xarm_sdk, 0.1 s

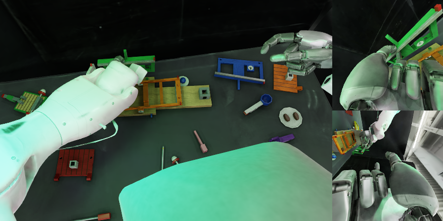R 478 -247 312, -7 99 -13, -83 2 56, 37, tips -49 -71 200, -46 -117 200, -25 -78 97, -5 -81 91, 14 -86 82. L 645 117 143, 90 -35 -24, -20 13 -97, 6, tips -41 86 190, -42 100 191, -27 76 99, -5 78 94, 13 84 84. Camera 159 60 799, 41 -7 -91, -17 -98 0
right.set_servo_cartesian([477.5, -247.3, 311.5, 102.7, 54.9, -165.7])
right.set_gripper_position(334)
right.move_thumb(-48.9, -71.1, 199.6)
right.move_index(-46.1, -117.3, 199.7)
right.move_middle(-25.2, -78.0, 96.9)
right.move_ring(-4.7, -80.9, 91.5)
right.move_little(13.6, -86.3, 81.7)
left.set_servo_cartesian([645.0, 116.5, 143.2, -103.6, 2.4, -112.0])
left.set_gripper_position(55)
left.move_thumb(-41.1, 86.3, 190.4)
left.move_index(-41.9, 100.4, 190.7)
left.move_middle(-26.5, 76.1, 98.6)
left.move_ring(-5.5, 78.4, 94.0)
left.move_little(12.8, 84.3, 83.9)

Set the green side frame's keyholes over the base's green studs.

right.set_servo_cartesian([477.5, -247.3, 311.6, 102.7, 54.9, -165.7])
right.set_gripper_position(355)
right.move_thumb(-48.5, -72.0, 199.4)
right.move_index(-46.0, -117.1, 199.6)
left.set_servo_cartesian([659.1, 114.1, 142.1, -103.6, 2.4, -112.5])
left.set_gripper_position(0)
left.move_thumb(-41.3, 86.0, 190.7)
left.move_index(-41.9, 100.6, 190.7)
left.move_little(12.8, 84.3, 83.8)
